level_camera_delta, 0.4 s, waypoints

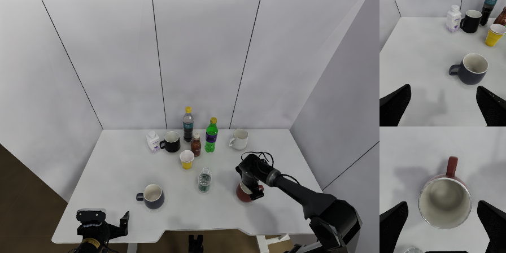R 268 746 380, 23 96 16, 30 8 -95, 99. L -252 656 221, 4 59 80, 100 -3 -3, 91. Camera 845, 1 71 70, 100 -1 0

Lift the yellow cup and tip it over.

R508444481515481511501 L588506645468495490499
